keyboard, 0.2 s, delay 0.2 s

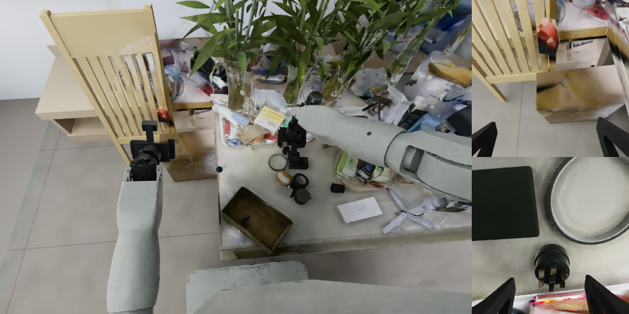R 225 858 479, 0 100 1, -100 0 10, 61. L -276 713 409, -15 62 77, 99 14 8, 89. Base. Head -6 63. Camera 1324, 0 90 45, 100 -1 0

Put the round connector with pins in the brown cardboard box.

R> a1 f8 s2 x7
